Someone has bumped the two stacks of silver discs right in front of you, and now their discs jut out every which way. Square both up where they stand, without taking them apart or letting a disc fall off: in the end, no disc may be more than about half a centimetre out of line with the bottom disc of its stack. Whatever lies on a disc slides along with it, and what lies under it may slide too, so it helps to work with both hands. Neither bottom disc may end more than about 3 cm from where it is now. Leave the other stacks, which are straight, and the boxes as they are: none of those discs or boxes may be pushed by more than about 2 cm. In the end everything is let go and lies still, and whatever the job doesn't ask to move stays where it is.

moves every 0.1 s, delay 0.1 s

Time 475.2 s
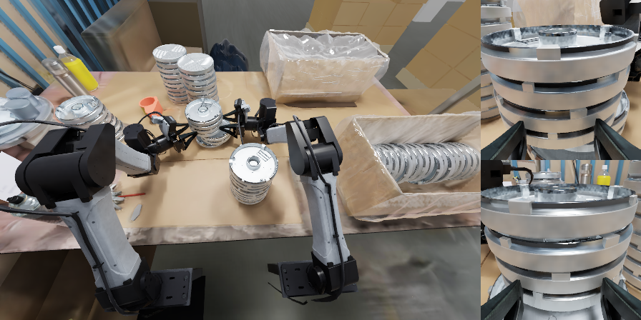C557 R483612372400505507507500600080 L455613364575505566566500425076

R542511499499496501518 L495520498497502501522
R528522499499498499500 L504514504498499501500
R502521495 L504504505
R484514494502499499500 L501502504
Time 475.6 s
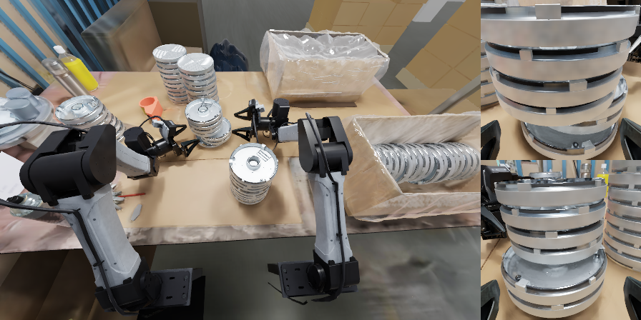C557 R496616373400505506506502600097 L454617363575507565566499424097

R485505496 L499501503
R491502498 L499502502
R499503502 L499501502
R502504503 L499501502
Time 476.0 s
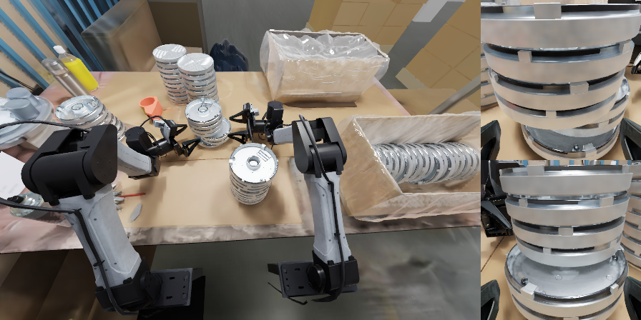C557 R491616371400505502502501600097 L455617364575507566566499425097

R502504503 L499501502
R502504503 L499501502
R502504503 L499501502
R503504503 L499501502
R503504503 L499502501
R502504502 L500503500
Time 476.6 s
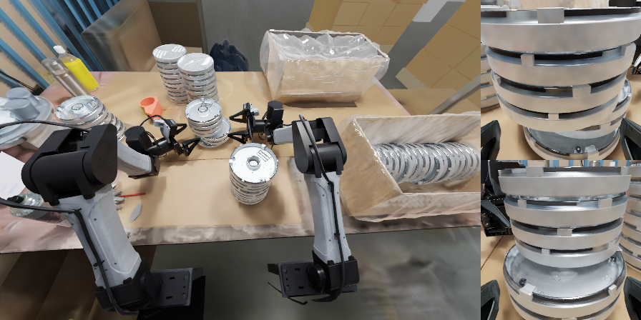C557 R491616372400505503503500600097 L454617364575507566566500425097

R502504502 L500503500
R502504501 L500502500
R502504501
R501504501
R498505501 L503502503499499500500
R495505502499502498500 L507502506499497500500
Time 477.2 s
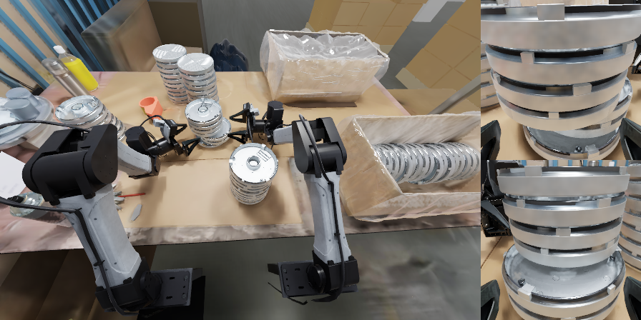C557 R491616372400505503503500600097 L454617364575507566566499425097

R495506502499502498500 L508502507499496500500
R494504502 L507502506499496500500
R490501500 L507501505
R488500498501500499500 L509500503499499500500
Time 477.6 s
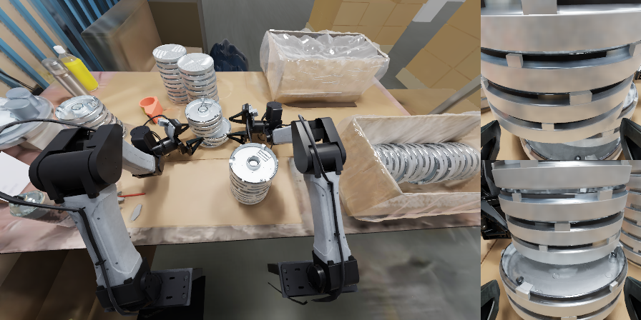C557 R490617372400506504504501600097 L457618366573508568568500427097

R485500491500496500500 L515500496499504499500
R484499483500492501500 L519499490499509499500
R477498472499486502500 L530498483499515498500
R470498462499481503500 L541498477500520497500
